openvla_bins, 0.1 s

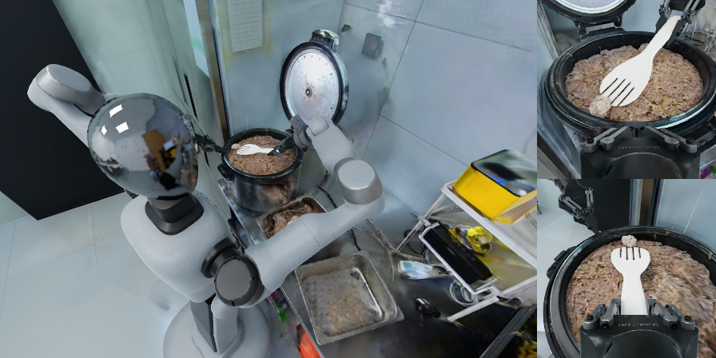R 9 -122 1076, -61 19 77, 54 -61 57, 34. L -206 -129 1129, 79 33 52, 14 73 -67, 0. Camera 1019, 0 -69 -73

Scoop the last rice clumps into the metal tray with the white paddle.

128 128 129 126 129 129 0 128 128 128 128 128 128 0
